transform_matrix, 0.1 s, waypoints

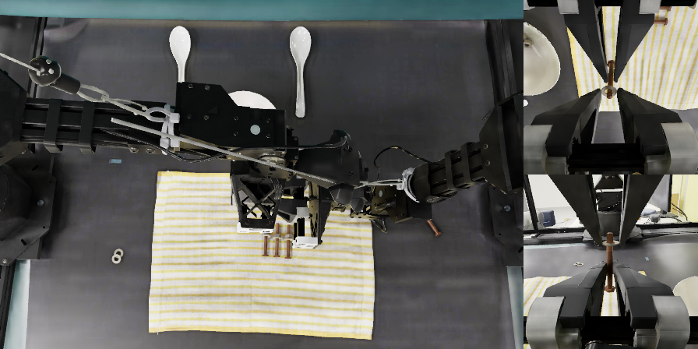R 2 24 99, 0 99 12, 100 1 -4, 4. L 4 33 137, -1 14 -99, -100 -1 1, 14. Camera -162 6 797, 27 1 -96, 2 -100 -1
right matrix: 0.040 0.999 -0.004 0.002 -0.120 0.009 0.993 0.024 0.992 -0.039 0.120 0.099; gripper: 0.004
left matrix: 0.007 -1.000 -0.009 0.004 -0.990 -0.009 0.139 0.033 -0.139 0.008 -0.990 0.137; gripper: 0.014

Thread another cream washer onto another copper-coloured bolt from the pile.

right matrix: 0.034 0.999 -0.003 0.003 -0.119 0.007 0.993 0.024 0.992 -0.034 0.120 0.098; gripper: 0.000
left matrix: 0.007 -1.000 -0.008 0.004 -0.990 -0.008 0.139 0.033 -0.139 0.007 -0.990 0.135; gripper: 0.000
